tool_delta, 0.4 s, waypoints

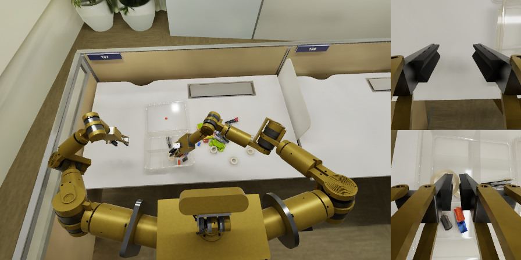R -144 1171 460, -52 85 2, -13 -11 99, 10. L -427 1114 496, 0 99 13, 100 -1 4, 50. Camera 1266, 0 89 47, 100 1 0

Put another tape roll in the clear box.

R529489511498501501490 L500500500500500500501
